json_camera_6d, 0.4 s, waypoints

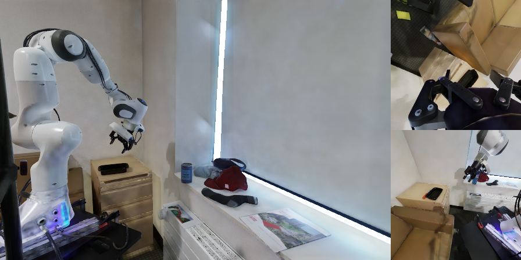R -479 114 1180, -54 78 30, -80 -59 10, 86. Camera 540, 2 -99 -13
{"arm": {"position": [-0.479, 0.114, 1.180], "rotation": [-0.257, 0.190, -0.948, -0.798, -0.594, 0.097], "gripper": 0.086}}

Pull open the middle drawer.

{"arm": {"position": [-0.533, 0.261, 1.252], "rotation": [-0.292, 0.308, -0.906, -0.670, -0.742, -0.036], "gripper": 0.086}}
